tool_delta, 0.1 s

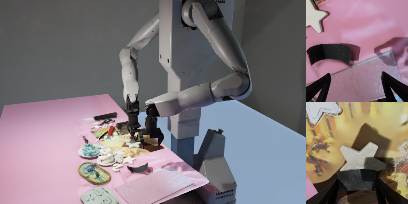R -115 818 1619, 3 100 -3, -33 3 94, 56. L -11 750 1378, -1 100 -1, 99 1 16, 79. Base. Head 0 66. Camera 878, 0 34 94, 100 0 0

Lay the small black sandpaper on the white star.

R500501500499500500495 L500500500500500500501
